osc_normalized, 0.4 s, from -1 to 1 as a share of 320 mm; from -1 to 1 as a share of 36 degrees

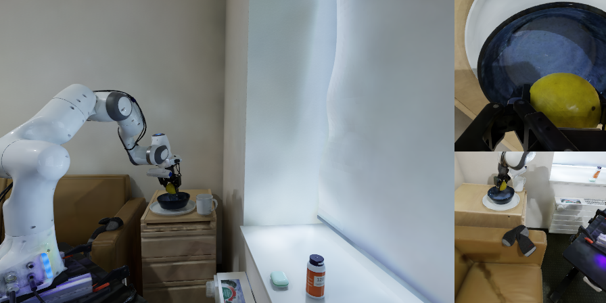R 732 261 66, 31 8 -95, -25 97 0, 62. Camera -213 -853 482, 79 60 -13, 61 -79 1

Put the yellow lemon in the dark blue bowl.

[0.011, -0.001, -0.098, -0.002, -0.001, -0.006, 0.48]
